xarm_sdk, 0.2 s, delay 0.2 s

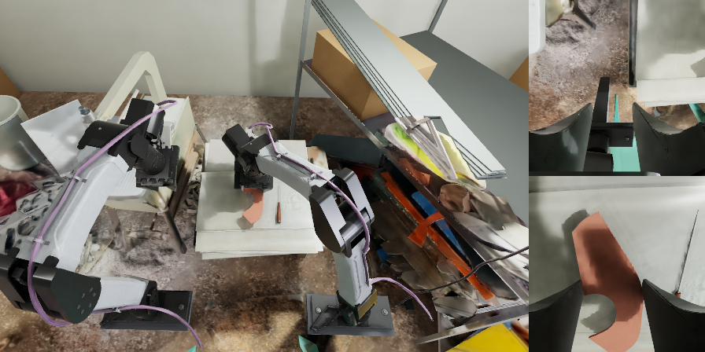R 336 5 51, 34 3 -94, 1 -100 -3, 62. L 258 223 189, 34 -1 -94, 1 -100 1, 42. Camera -91 -28 811, 53 0 -85, 2 -100 1
right.set_servo_cartesian([335.9, 4.9, 50.7, -178.5, -19.8, -0.2])
right.set_gripper_position(601)
left.set_servo_cartesian([258.1, 222.5, 188.8, 179.2, -19.7, 0.7])
left.set_gripper_position(415)

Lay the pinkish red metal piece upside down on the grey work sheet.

right.set_servo_cartesian([338.5, -2.5, 31.8, -180.5, -20.6, -0.1])
right.set_gripper_position(199)
left.set_servo_cartesian([258.2, 221.7, 186.8, 179.7, -19.2, 0.6])
left.set_gripper_position(414)
